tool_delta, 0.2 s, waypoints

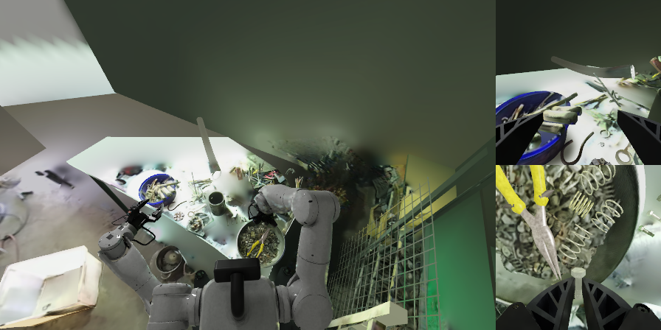R 86 1060 486, -1 100 0, -64 -1 77, 7. L -474 935 529, 30 27 91, 95 -1 -31, 90. Camera 1147, -1 77 64, 100 1 0

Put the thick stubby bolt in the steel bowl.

R508451500501499502493
